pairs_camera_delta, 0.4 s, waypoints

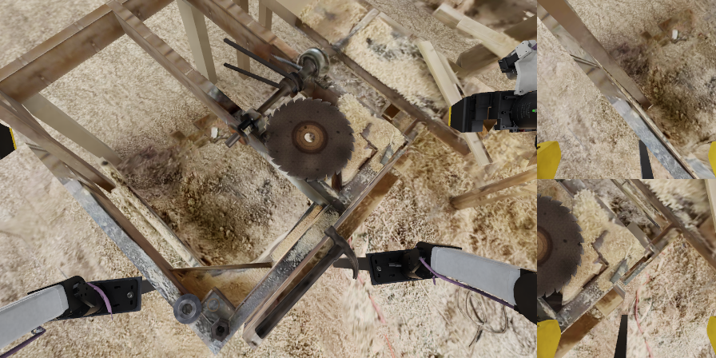R 405 -124 500, -8 -18 98, 99 -9 6, 94. L -486 -61 430, -12 -19 97, 99 -9 10, 94. Camera 722, 5 -29 -96

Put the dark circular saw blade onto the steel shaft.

R: position x=-37 y=-3 z=+27 rotation rx=-2.3 ry=-2.0 rz=-15.0
